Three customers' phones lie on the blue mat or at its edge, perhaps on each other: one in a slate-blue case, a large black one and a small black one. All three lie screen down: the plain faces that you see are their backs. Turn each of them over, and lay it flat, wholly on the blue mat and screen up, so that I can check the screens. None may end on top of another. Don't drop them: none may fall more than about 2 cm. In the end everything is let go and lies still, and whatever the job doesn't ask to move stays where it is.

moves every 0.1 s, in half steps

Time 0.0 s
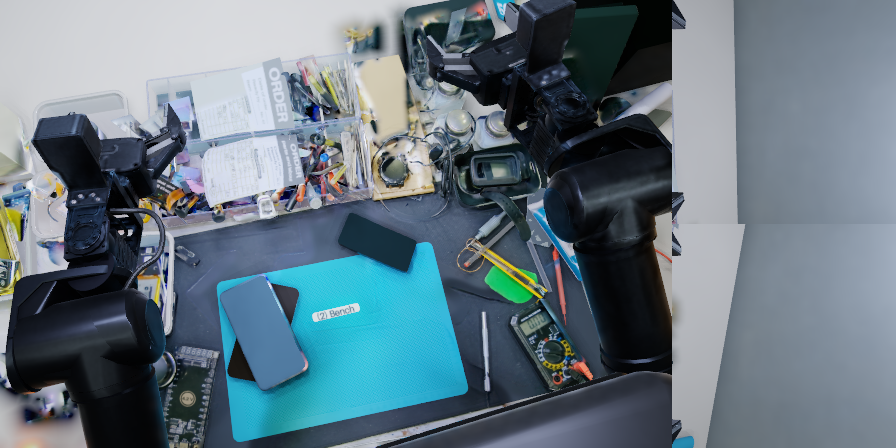C574 R540661370460529587591501542107e589658244 L435661340492528596600499509107e456658207

L513504480490502498500
L524508458481506495500
L531504446477506495500e471494483
L532506440474506496500e470494487
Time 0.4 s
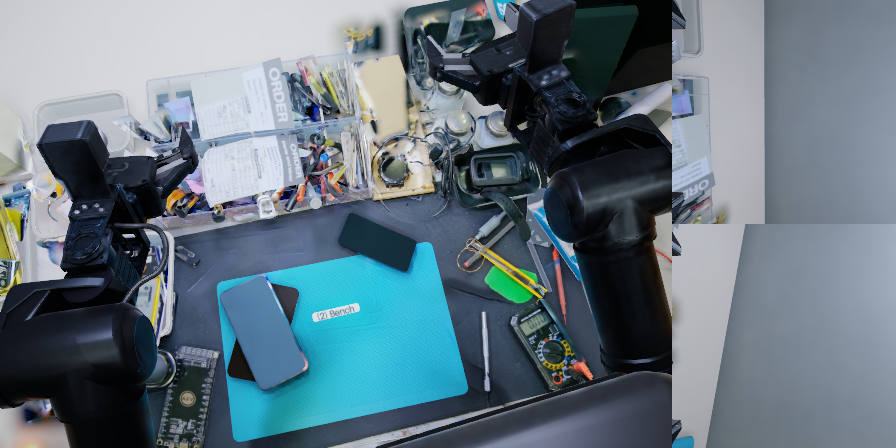C574 R540661370460529587591501542107e589658244 L441664331497543590600495506107e454658205

L525504454480506499500
L525508456480504497500
L531512448474504496500
L529506455478502497500e495498511
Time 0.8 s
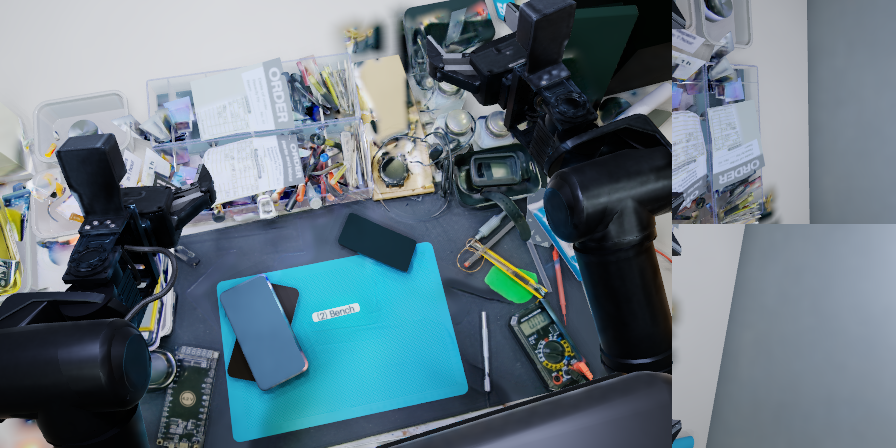C574 R540661370460529587591501542107e589658244 L448667321501559581600494503107e453658206

L526506459480500497500e501500515
L522518448475500500500
L526512457480500497500
L515524452475496500500
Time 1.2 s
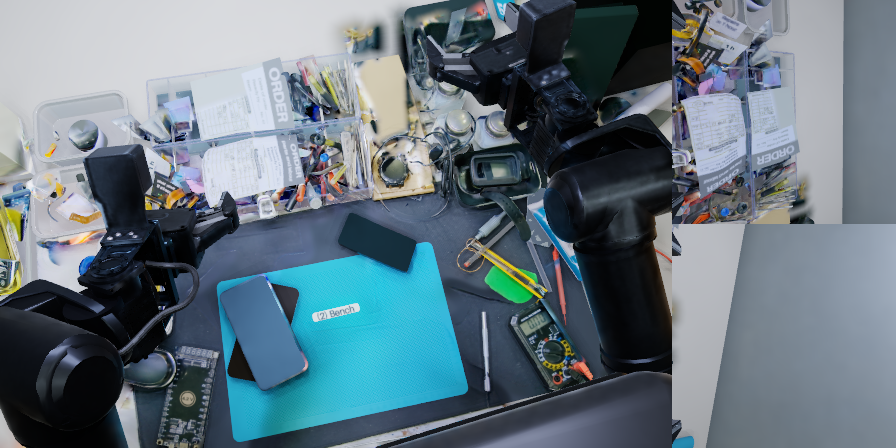C574 R540661370460529587591501542107e589658244 L454670311502571571600492504107e449657208

L517534444469494499500e454484504
L518532451471496499500e470490505
L522540450469494499500
L528544451470492497500
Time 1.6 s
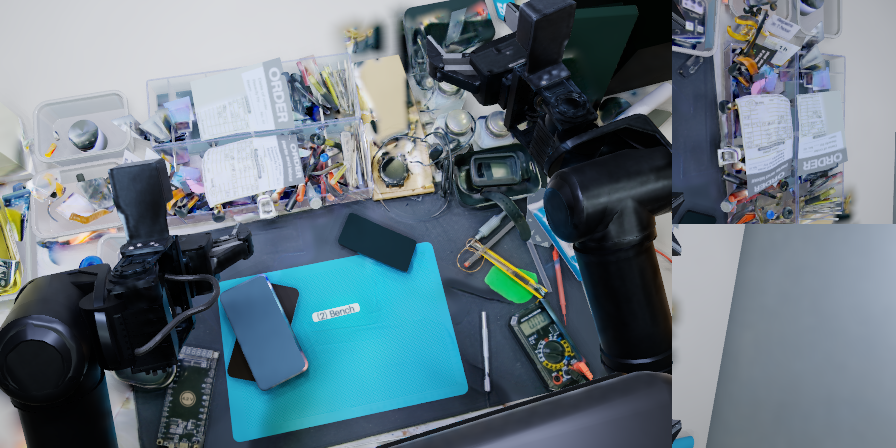C574 R540661370460529587591501542107e589658244 L458677301500583555599493511107e444655208

L528536461476494497500e466488486
L524540458476492498500e455484481
L524548450471490499500
L524540460478494499500
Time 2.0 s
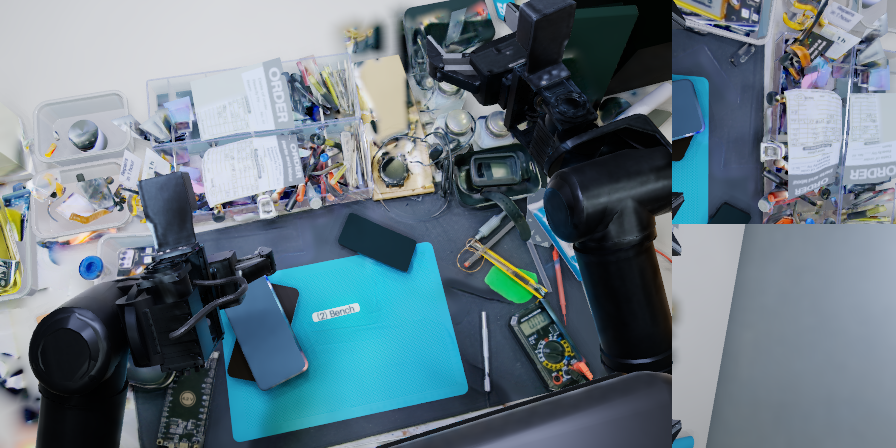C574 R540661370460529587591501542107e589658244 L464684293499592540598493519107e436652205

L517542463477490501500e433462497
L522548460474484498500e426454508
L516536467479494501500
L514540468480492499500
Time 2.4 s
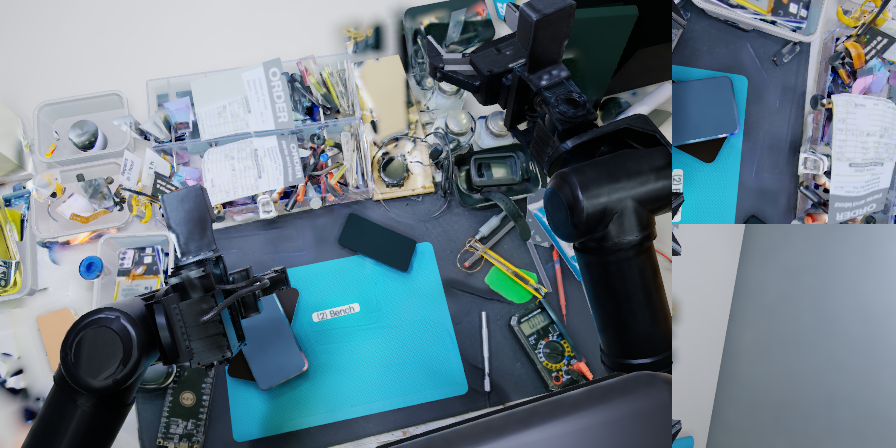C574 R540661370460529587591501542107e589658244 L467692286497597524596495529107e426645206

L518548467476484497500
L513538472480488497500e471476518
L509532479484490498500e482484516
L506532483484490498500
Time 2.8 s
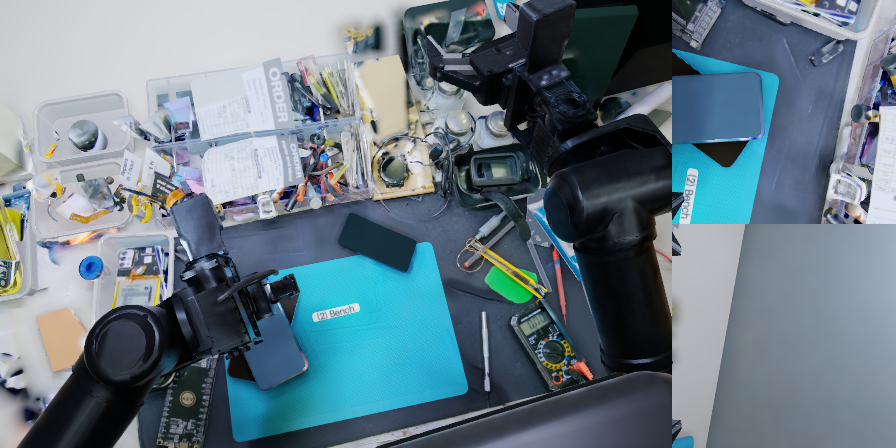C574 R540661370460529587591501542107e589658244 L470700281499599510592497539107e422642209

L508534481484490498500
L509526486488492499500
L506514491494496499500e484484515
L503512495496498499500e478480513
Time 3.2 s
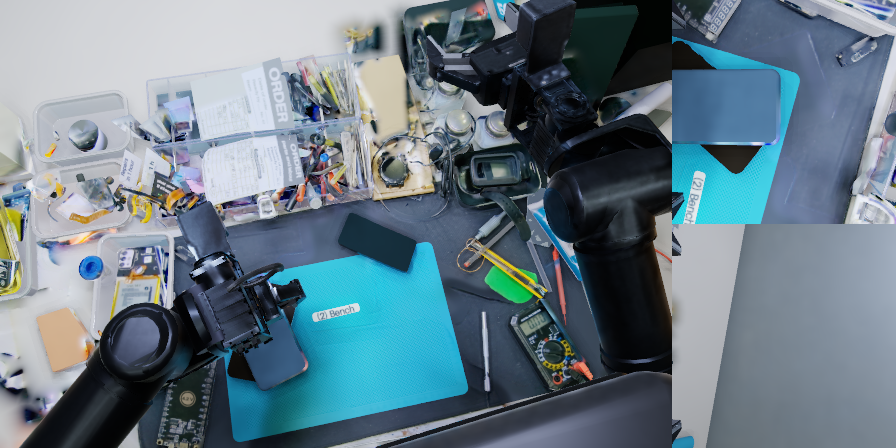C574 R540661370460529587591501542107e589658244 L472705278500600503590499544107e422642211

L497512493
L502514492498498500500
L502514492496496499500
L502516490e485484513
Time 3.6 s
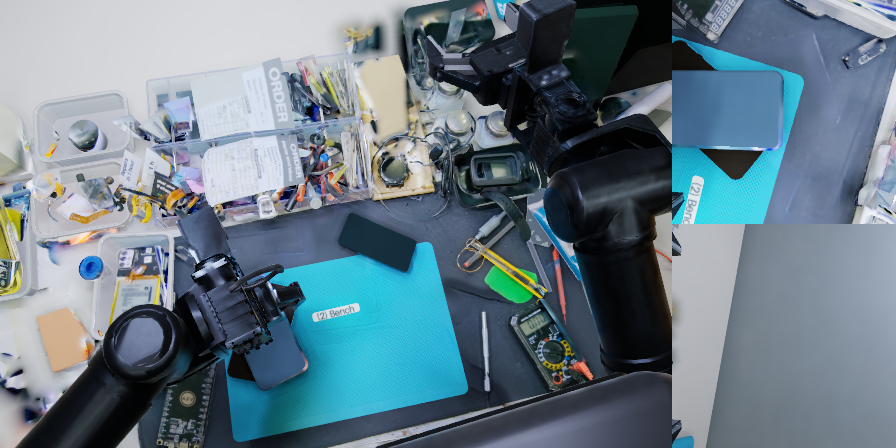C574 R540661370460529587591501542107e589658244 L473707277501600501589499545107e421641212

L504516491496498499500e481480518
L497508495
hold
hold
